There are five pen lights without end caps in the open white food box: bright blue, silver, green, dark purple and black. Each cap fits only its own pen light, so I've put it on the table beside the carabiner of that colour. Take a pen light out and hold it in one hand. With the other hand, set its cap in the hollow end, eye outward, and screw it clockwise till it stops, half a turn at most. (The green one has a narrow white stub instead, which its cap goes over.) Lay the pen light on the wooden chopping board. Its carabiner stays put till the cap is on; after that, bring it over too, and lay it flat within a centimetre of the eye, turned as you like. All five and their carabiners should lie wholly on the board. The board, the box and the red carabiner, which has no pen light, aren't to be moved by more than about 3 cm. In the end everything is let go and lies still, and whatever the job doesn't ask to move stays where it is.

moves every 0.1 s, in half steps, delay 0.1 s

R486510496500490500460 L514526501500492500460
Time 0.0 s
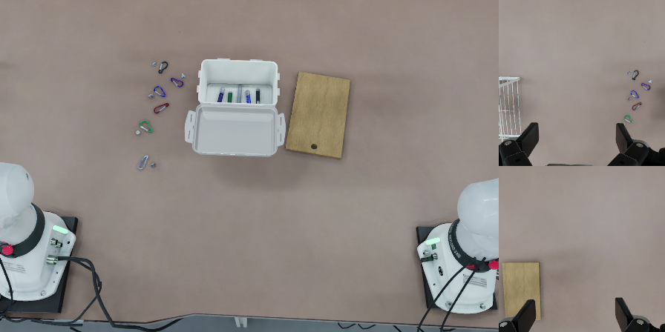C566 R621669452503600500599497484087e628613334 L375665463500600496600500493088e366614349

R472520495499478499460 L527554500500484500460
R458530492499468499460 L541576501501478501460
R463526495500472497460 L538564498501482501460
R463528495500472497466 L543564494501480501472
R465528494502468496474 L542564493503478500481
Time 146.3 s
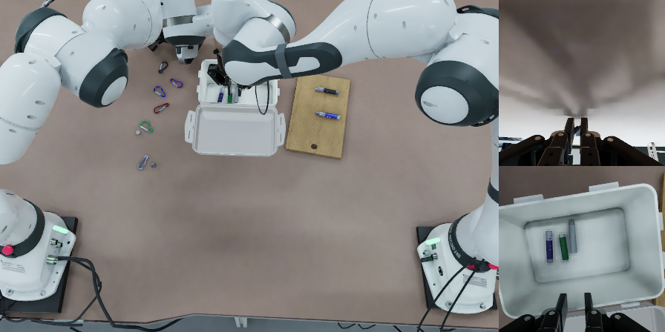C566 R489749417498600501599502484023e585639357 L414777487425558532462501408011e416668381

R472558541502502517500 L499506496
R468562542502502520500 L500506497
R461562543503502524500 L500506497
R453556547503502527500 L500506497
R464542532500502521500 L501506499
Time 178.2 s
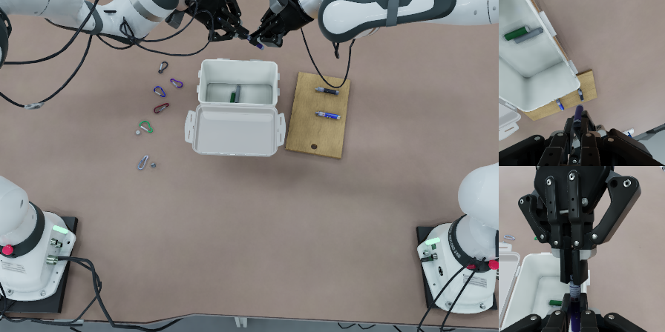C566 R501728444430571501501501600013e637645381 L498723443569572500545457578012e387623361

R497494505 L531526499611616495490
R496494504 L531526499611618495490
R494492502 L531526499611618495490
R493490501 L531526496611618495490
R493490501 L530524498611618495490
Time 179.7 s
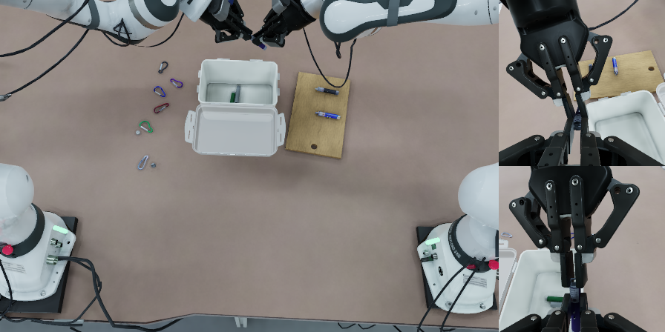C566 R502730445431572501502501600013e638646381 L500726445568573500481519404012e378628372

R485482495 L500500500489488502490
R485486495 L501502499494494500490
R488488495 L501504499
R490492495 L504508499
R490494495 L504510499
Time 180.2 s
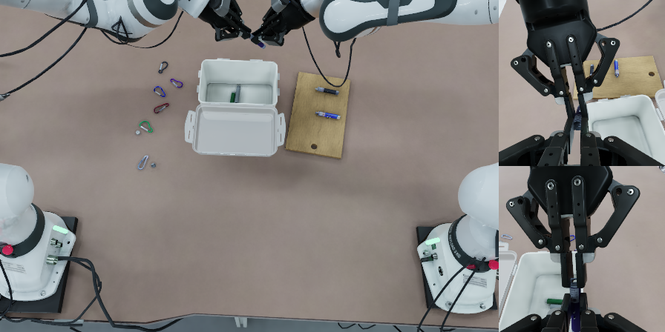C566 R502728445430571501502500600013e638645381 L499724445568574501485515402012e378627371

R490494495 L506510498
R490494495 L506510498
R490494495 L506510498506506500490
R490494495 L507510499513516499490
R490494495 L506510500523526499490
R492494494 L507510499528532499490
R492496494 L507512499530534498490
R493496495 L500500500500500500490
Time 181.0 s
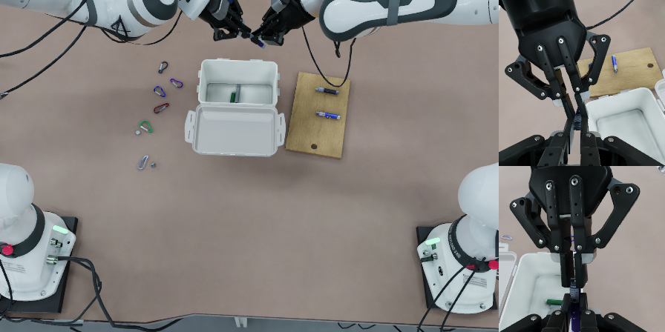C566 R501728445430571502502500600013e638645381 L499724445567574501474525407012e378627371

R493498495 L500500500500500500490
R495498494
R495500494
R496500496 L503504500
R496502496 L504504502
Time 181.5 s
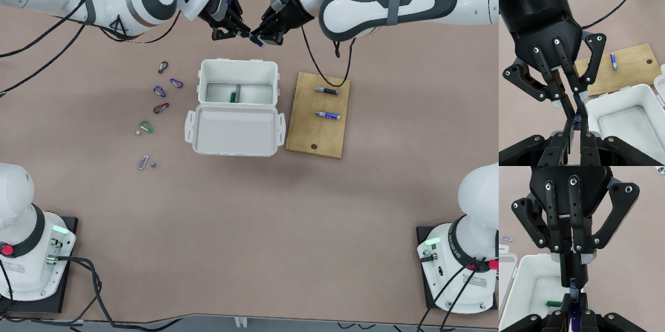C566 R501727445430571502502500600013e638645381 L498723445566575502474526407012e378626370

R497502497 L504506502
R497502497 L504506502
R497502497 L501502501
R497502497 L499498501
R497502497 L496496501499500499520
R499504496 L493492501499500499520
R499506496 L484484500499500499520
R503508497 L476476500499500499511
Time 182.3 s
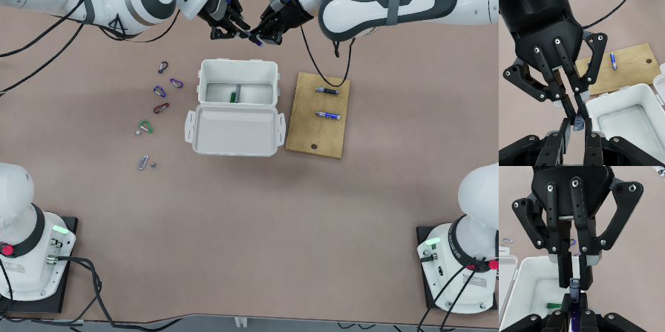C566 R499725444428570502502499600013e637645381 L498722444566575502473526407032e377626369

R536538495496502490490 L469468504
R564558491496504480490 L464462505
R585574481493504471490 L464460502
R584568477496504471490 L472466501
R594566473495504467490 L464484478496496501500
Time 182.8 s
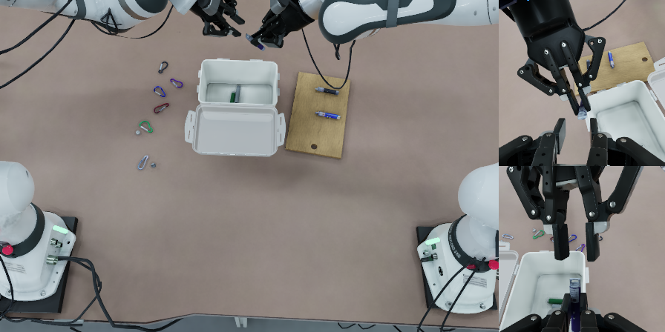C566 R503731443432573501503502600013e637644380 L493718445565576501472525407032e375623365

R602566471497504463490 L453500456494492505500
R612572467497506460490 L443512438491490508500
R601562472498504464490 L447508446494488508500
R605564471499506463490 L441508443492488509500
R610566470499506463490 L440508441494486511500
